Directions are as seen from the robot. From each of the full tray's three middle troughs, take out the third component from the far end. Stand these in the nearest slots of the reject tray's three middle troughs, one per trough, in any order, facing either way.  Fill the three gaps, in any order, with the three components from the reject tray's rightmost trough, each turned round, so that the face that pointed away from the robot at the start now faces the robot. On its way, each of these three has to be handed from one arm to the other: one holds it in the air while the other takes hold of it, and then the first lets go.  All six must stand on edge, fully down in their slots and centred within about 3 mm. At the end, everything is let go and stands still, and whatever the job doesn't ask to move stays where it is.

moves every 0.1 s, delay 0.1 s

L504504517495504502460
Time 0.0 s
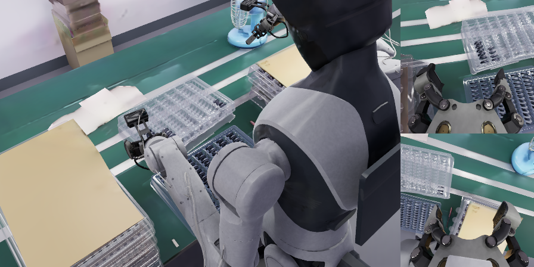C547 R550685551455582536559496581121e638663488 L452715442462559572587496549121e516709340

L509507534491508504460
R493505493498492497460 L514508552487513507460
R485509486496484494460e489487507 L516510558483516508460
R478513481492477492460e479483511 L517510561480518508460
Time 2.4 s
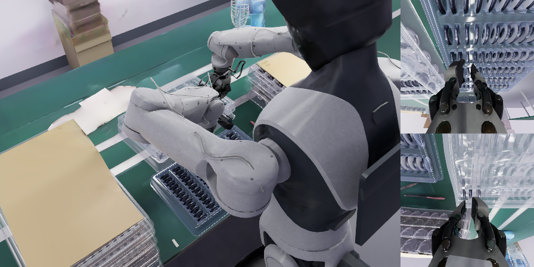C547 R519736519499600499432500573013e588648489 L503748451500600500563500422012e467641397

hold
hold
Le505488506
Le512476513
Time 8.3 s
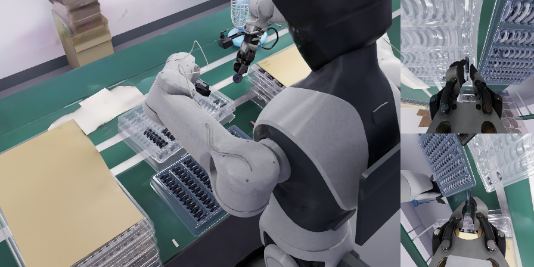C547 R535701511470585457473536589008e616629494 L484735479500600500569500428008e480638408

L499515499
L499512500
L499510500
L499507500
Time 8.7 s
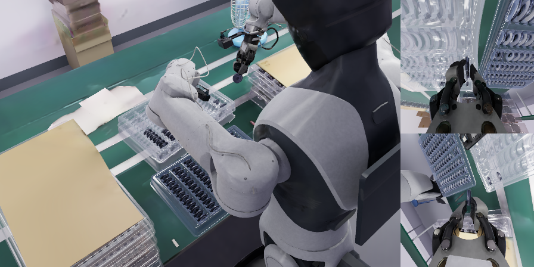C547 R535701511470585457473536589008e616629494 L484741479500600500569500428008e481642408

L499505499
L499503500500500500514
hold
L500491500
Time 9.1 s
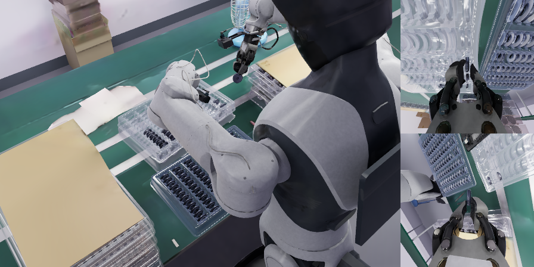C547 R535701511470585457473536589008e616630494 L484742479500600500569500428019e481642408

L500481500500500500492
R501494498495505501493 L499470501502501500504
R502489495489509502493 L500464502503501501506
R504486496485512503493 L511460504514507503507
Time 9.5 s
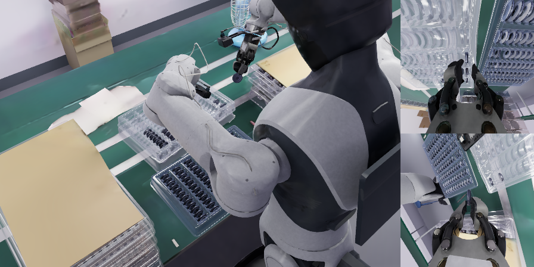C547 R535698509466581452478543588008e618630494 L485732478500600501568501427022e477634405

R503485496483513503493 L522459507525513504500
R504485495482513503493 L529460502528516504500
R504484494482513503493 L531462502528516504500
R504484495482514503493 L532463501528517504500
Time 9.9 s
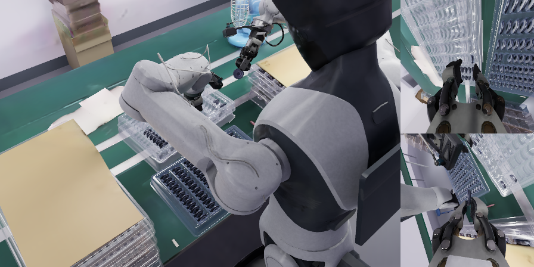C547 R535691507453565440491564576008e623632494 L495716482497591541552536423023e468621394

R504484494482514503493 L531463502528517504500
R505484494481513503493 L530465501528516504500
R504484494481513503493 L530466501528515505500
R504485494482513503493 L530467500527515505500
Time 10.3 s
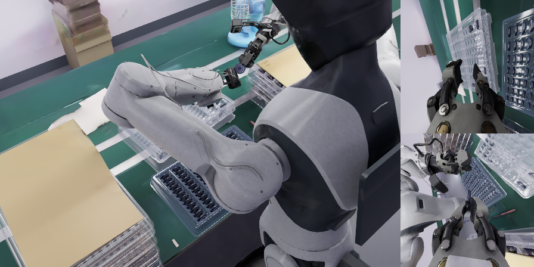C547 R536684504438545436501582557008e631635493 L508700485505565576531571437023e463616386

R504484493482513503493 L530467500527516504500
R505484493482513503493 L529467501528516504500
R505484493482513503493 L529468501528515505500
R505484494481514503493 L530470501527515505500
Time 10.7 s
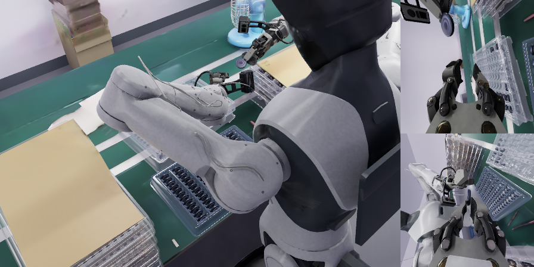C547 R537677502426528439505593536008e640638491 L519686487520534592516591463023e462616384

R505484494481514503493 L531470501527515505500
R505487494483512503493 L527472502525514504500
R504488494486510503493 L524475502523513504500e499522508
R503495496492505501493 L512488502513507503500e495519501
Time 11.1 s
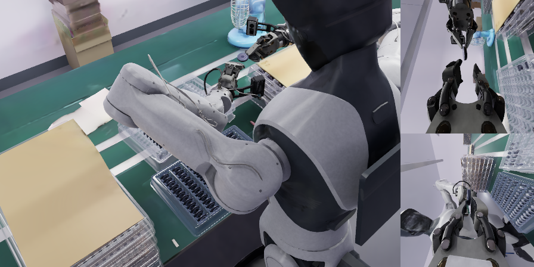C547 R538670499414508450504600509008e650640486 L533672487542495591504600503023e464619389

R503499498 L500498502503501500500
L498499500
L499499500
hold
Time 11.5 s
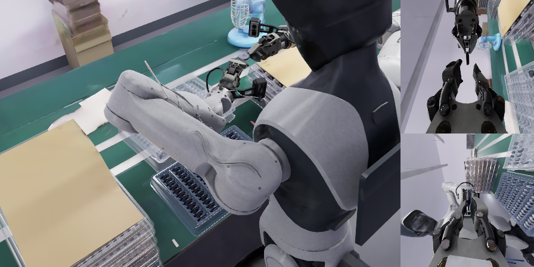C547 R538670499413507451504600506008e653641485 L533671488543493590504600506023e463624389

hold
L503499507
L507498514
L510499517e501516507
L510499516e500519505
L506499512
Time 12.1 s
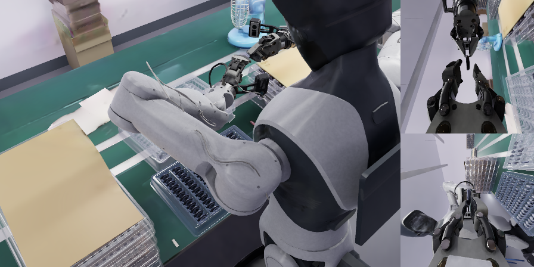C547 R538670499413507451504600506008e653641485 L536671494543493590504600506023e464626391

L505499508
L504500504500500499476
L503500502500500500476e498509499
L502501501500500500487e497508498
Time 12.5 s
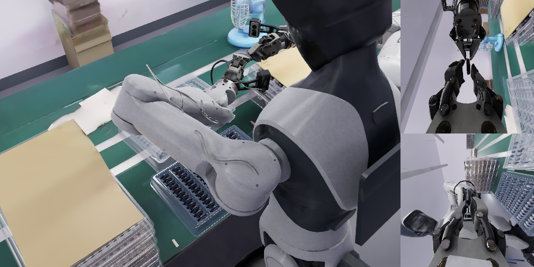C547 R538670499413507451504600506008e653641485 L537670496542493590504600506011e465629392

L501500500500500499492
L501500500500500500492
L501500500500500500492
hold
R499500499500500500514
R499500499500500500512
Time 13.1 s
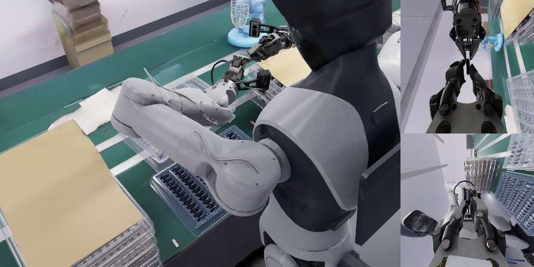C547 R538670499413507451504600506010e653641485 L537671497542493591504600506008e463630391

R514501507501499500500 L494502488498500499492
R529502517503499499494 L487505476496499499492
R516519507513492498494 L476513469488496497492
R496535490521484496500 L470519466481493495492e479492460
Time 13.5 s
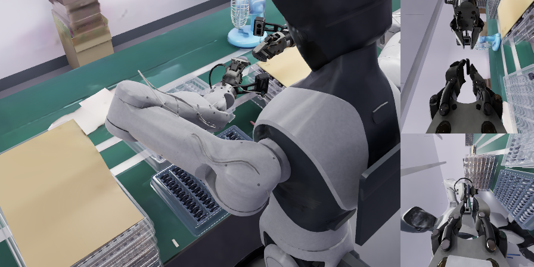C547 R545672501416512446504599515014e651640486 L533674489540500592507600497008e460628384

R483544477523480494500 L467520465478492493492e480491455
R482545476524480494500 L467520465477491492492
R481544475524480494500 L466520465476491493492
R480544475524480494500 L467521464476491493492
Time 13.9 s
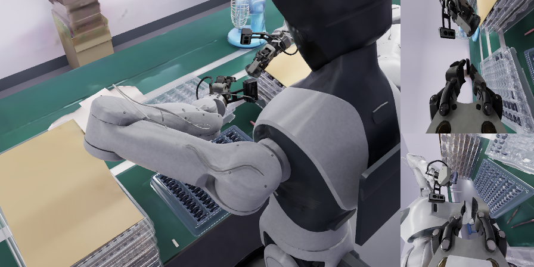C547 R539688493434537435503588547014e641639491 L521682476531526592517593468008e454625370

R480543475524479495500e464499509 L466520465477491493492
R481542474523479495500e464500507 L466520465477491493492
R480542473523480495500 L465519466477490493492
R481543473524479495500 L466519467477490493492
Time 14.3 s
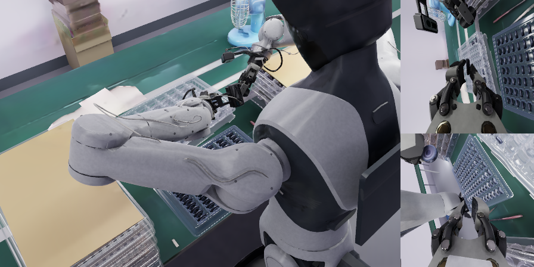C547 R532706484457565438492566575014e626637494 L508693461524555580531574440008e451621353

R482543473524479495500 L466520466476491493492
R481542473523479494500 L464520467476490493492
R482543471523479494500 L463520468477489493492
R482544471524478494500e448508492 L465521467477490493492
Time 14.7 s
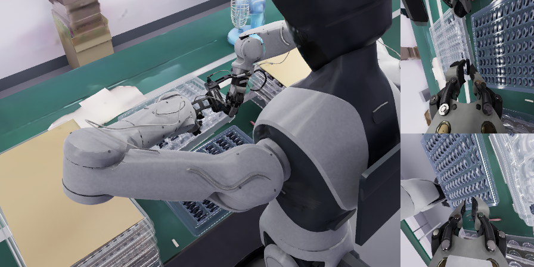C547 R523726473481589460469534589014e606636493 L493703444523580555548540422008e452619343

R483544471524478494500e446512487 L465521467476490494492
R481544470523479495500 L465521467476490494492
R483541472521480495500 L470519472480492495492
R486538475520482494500 L474517476483493495492
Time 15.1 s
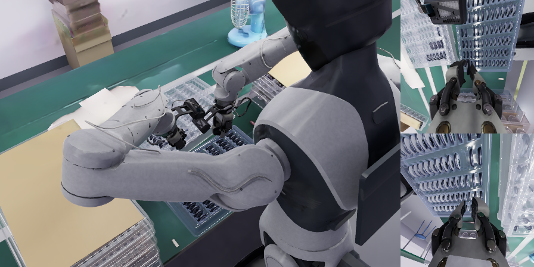C547 R516743464496599490445506583014e586639488 L481712430526592528560508421008e452618342

R492523484511489496500 L485509487490496497492
R498509491503496498500 L493504497497498500492
R500502502
R501501502
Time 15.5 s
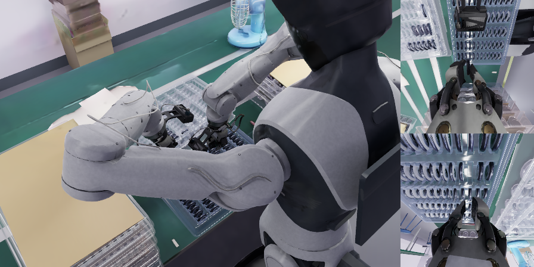C547 R513748459500600499437500578014e575641482 L477714427527594521563500423008e452618344

R501501502
R501501502
R501501502
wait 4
R500506501
R500512502
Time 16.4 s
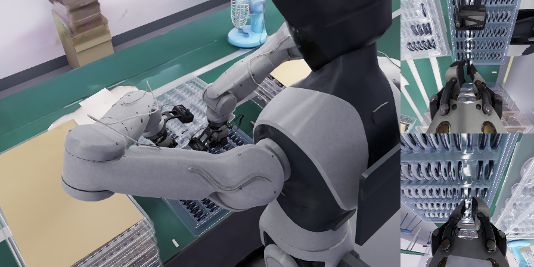C547 R514749461500600500437500578014e575642482 L477714427527594521563499423008e452618344

R500514500
R500513498
R500511498
R500510498
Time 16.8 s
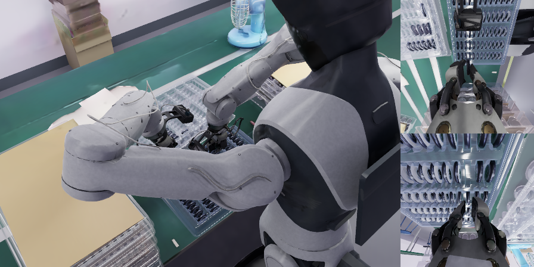C547 R514754461500600500438500578014e574645481 L477714427527594521563499423008e452618344

R500507498
R500505498
R499502498
R499501498
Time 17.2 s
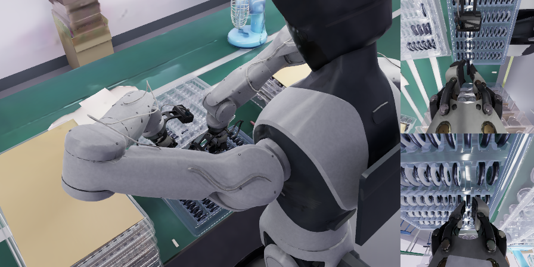C547 R514757461500600500438500578014e574646481 L477714427527594521563499423008e452618344

R500500498499499501487
R500500498499499501487
R500491499500500500493
R500481499500500500493
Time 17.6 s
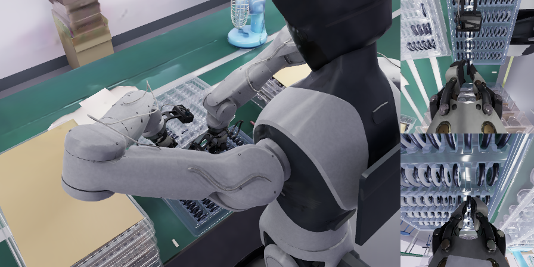C547 R514756461500600500437500578008e575645482 L477714427527594521563499423008e452618344

R499470499500500500493
R499464500
R495458505e512481508
R494455509e514481508
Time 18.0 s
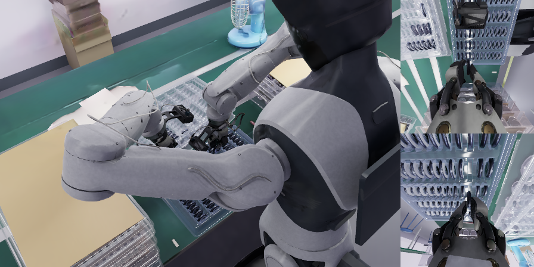C547 R514745460501600500437501578008e576640483 L477714427527594521563499423008e452618344

R486464526499498502493
R480473543500497502493
R475484557501498501493 L512513511498500503492
R473491559501497501493 L523526521495500506492
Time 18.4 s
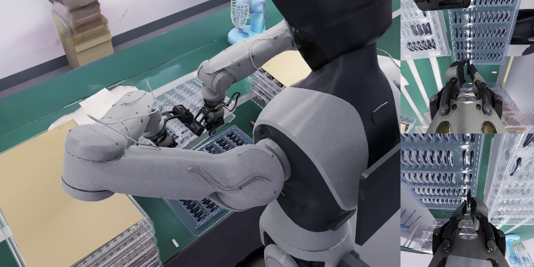C547 R508732475500600499433501575008e578636484 L478716429524595521565500424008e453618351

R476497553 L535535528492502508492
R479499545500499501493e485519491 L538540533491502510492
R488500524e491514494 L542543535491502510492
R495501506 L541544535491501510492
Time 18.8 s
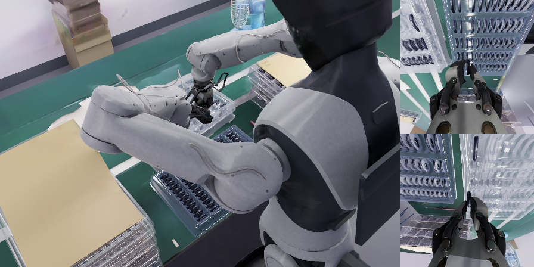C547 R500731494500600500432500573008e574640481 L492731442511599509564500423008e459621378

R498501498 L537538531492501509492
R499500499 L533533529493501508492
L519519517497501504492
L507506506
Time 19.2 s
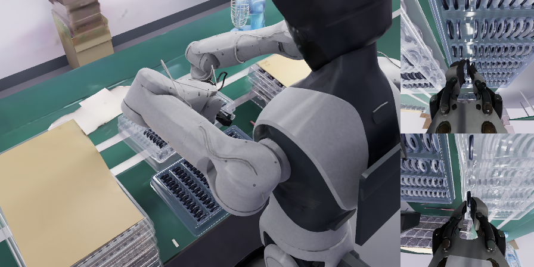C547 R500731493500600499432500573008e573641481 L503744451501600500563500423008e470629399

L498500502
L498499502
L499499501
hold
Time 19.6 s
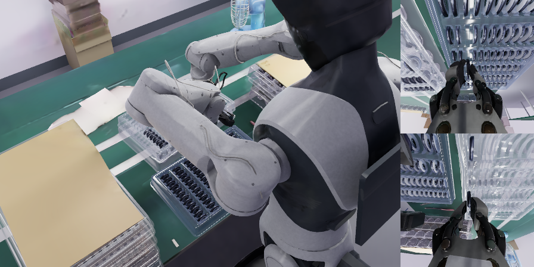C547 R500731493499600499431500573008e574641481 L504744452500600500563500422008e472631401

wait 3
R503501506 L500505500
R507502511 L500510499
R508508513 L500514498
R508513511 L501515498
R505517505 L501514499
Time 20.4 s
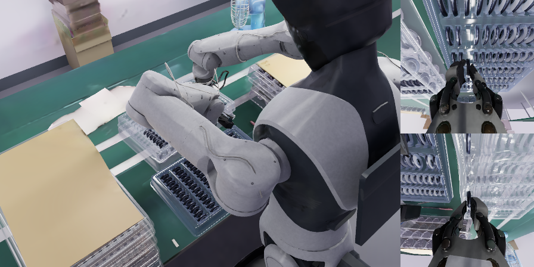C547 R502733497499600499431500573008e575643482 L504749452500600501563500423008e472633401

R503517502 L501513499
R501516499 L501511499
R501514499 L501510499
R501512499 L501509499
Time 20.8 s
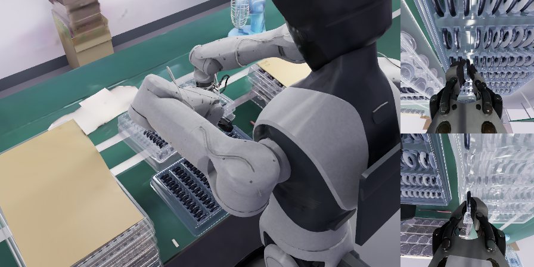C547 R502739498499600499432500573008e574646481 L504753452500600500563500423008e473636402

R501511499 L501508500
R501508499 L501506500
R501506499 L501504500
R501504500500500500514 L501502500500500500514
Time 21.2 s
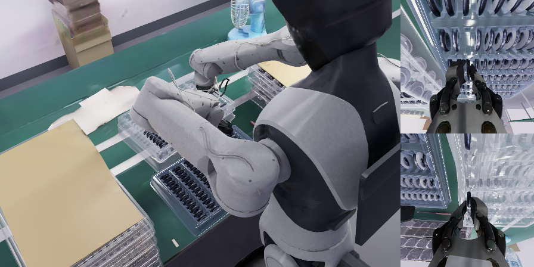C547 R502742498499600499432500573008e574647481 L504755452500600500563500423008e473638402

R501502500
R501492500 L501495500
R501482500500500499492 L501488501500500500493
R504480512 L500482500500500500492
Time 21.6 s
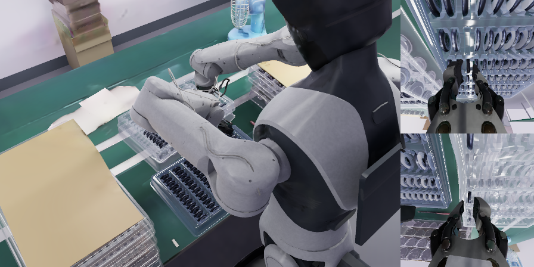C547 R503739497500600499432501573018e575647482 L504753452500600500563500423018e472636402

R510484523501500501500 L498480499500500500494
R521494542502501501504 L488487490
R528501554502501501505 L478495483
R529505555502501501500 L474500478
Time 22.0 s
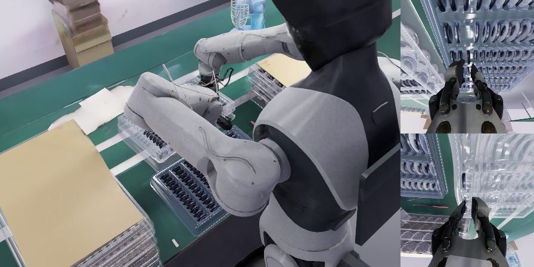C547 R509735511498600501431498572015e579644484 L500748448500600501563500422013e469632398

R527506547 L476501479
R516504525 L486501487
R508498514503501499500e501499501 L495500495
R499497502e504504502
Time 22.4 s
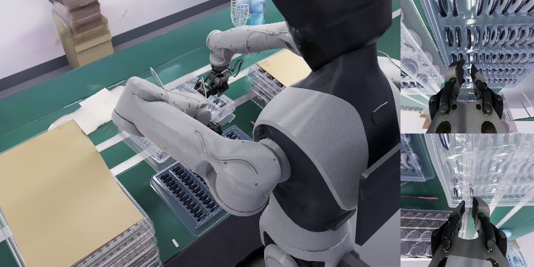C547 R516737523497600502432497573016e581643486 L493748443500600500563500423013e465631393

R499501498
R501502499
hold
hold
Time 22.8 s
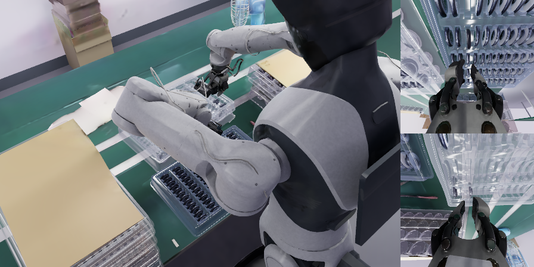C547 R516737523497600502432496573016e582644486 L493748443500600500563500423013e465631393

hold
hold
hold
hold
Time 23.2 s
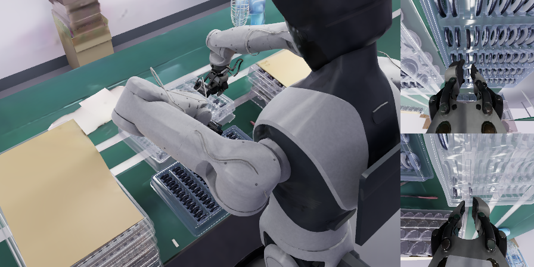C547 R516737523497600502432496573016e582645486 L493748443500600500563500423013e465631393

hold
R500506501 L500506499
R499513501500499500500 L500512499
R499516499 L500515499
R499515498 L500514499
R499512499 L500512499
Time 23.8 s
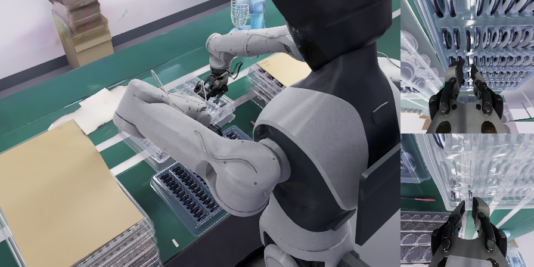C547 R516741524496600502431496572016e581647485 L493752443501600500563500423013e465633394

R500510499 L500511499
R500508499e495499497 L500508500
R500506499e495497497 L500506500
L500504500
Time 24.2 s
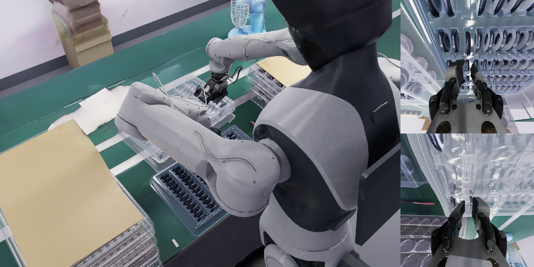C547 R516745523496600501431496573016e579649484 L493755443501600500563500423013e466636395

L500503500
R500499501501500500484 L500502500500500500488
R500500501501500500484 L501501500500500500488
R500500500500500500493 L501501500500500500492
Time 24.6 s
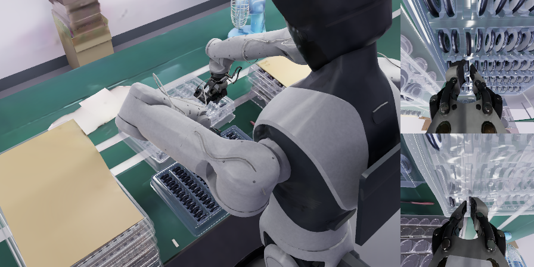C547 R515746523497600503431496572008e578649484 L493756443501600500564500423008e466636395

R500500500500500500493 L500501500500500500492
R500491500500500500493 L500492500500500500492
R499483500 L501483500
R499472502 L500472501
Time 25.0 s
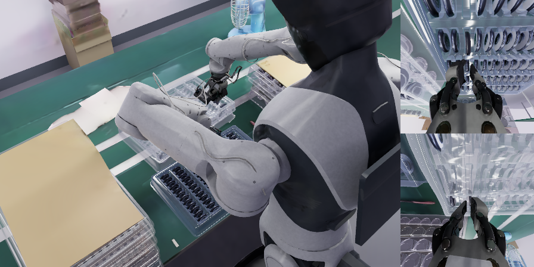C547 R516743523497600502431496572008e579646484 L493753443500600500564500423008e465634394

R499468502 L500466501
R500462501501502502493 L499460505
R502458500501505503493 L499456508
R511457496496513505493e526463509 L499464526501499500492
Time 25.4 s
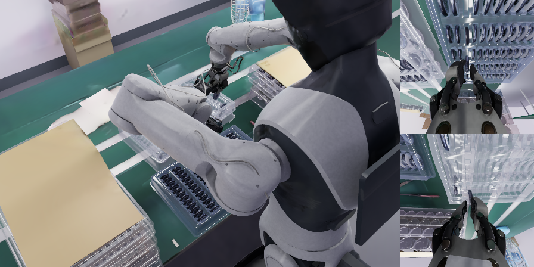C547 R516729522496600503434495575008e585636487 L494739444501600499564499423008e465627393

R518458493491519507493e536465510 L499473542501498500492
R525462494487520507493 L500485556501497501492
R525465492483521508493 L500494562501497501492
R525467492480520508493 L501499563500497500492
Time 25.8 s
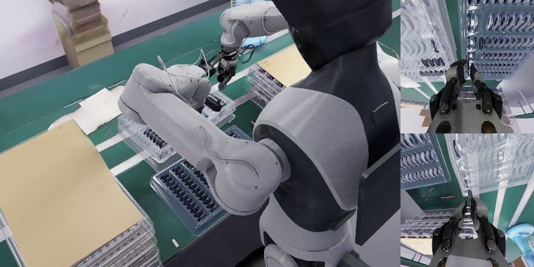C547 R522716518486598488454504589008e597627490 L493732460500600500566499425008e471626398

R525467492478518508493 L501500563500496500492
R523470493479516508493e542504506 L501500556501496500492
R521473494481515507493e541508505 L502500548501497500492
R511485496489509505493 L501500527
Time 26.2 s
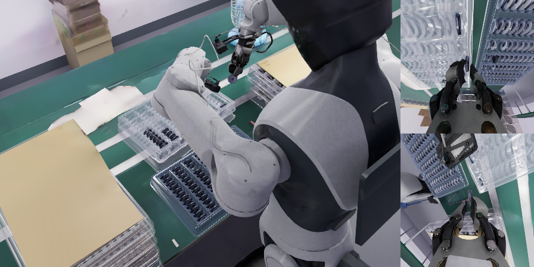C547 R532702513468587462478532592008e612625493 L493731486500600499568499427008e487638412

R505496500497503501493 L501500510
hold
hold
hold
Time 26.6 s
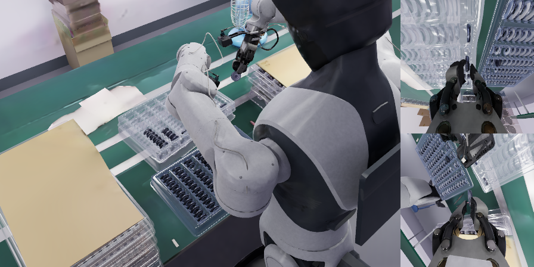C547 R534701513466585461480534592008e617626493 L493731488500600500570500428008e493642415

hold
L502506500
L503512500500502500492
L502516499
L500516499
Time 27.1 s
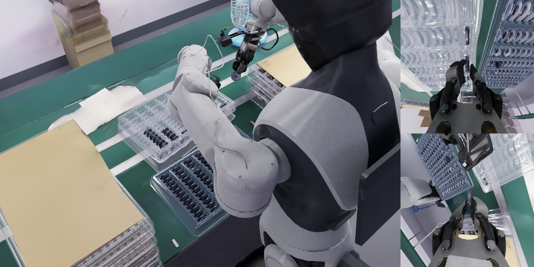C547 R533701513466585461480534592008e617626493 L494735488500600500568500427008e495645415

L499514500
Re504507501 L500512500
Re504508502 L500510500
L499509500
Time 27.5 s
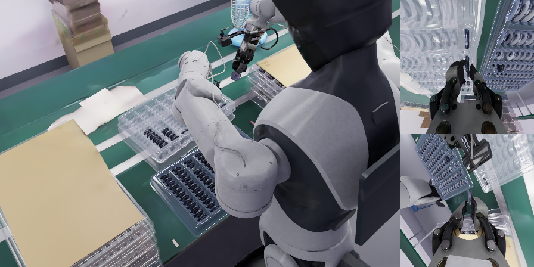C547 R533700513466585461480534592008e617627493 L494740488500600500568499427008e497649415

L499506500
L500505500
L500503500500500500514
hold
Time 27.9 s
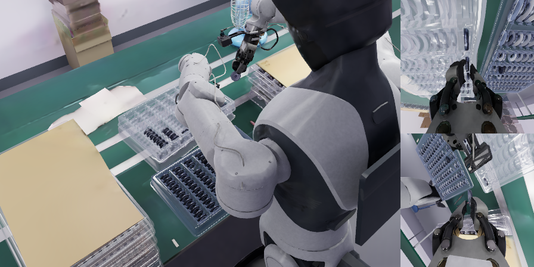C547 R533701513466585461480534592008e617628494 L494742488500600500568499427009e498650415

L500491500
L499481500501500500492e484486496
R501495497495504501493 L498470501502500500504e474476493
R502490495489508503493 L501464501503501500507
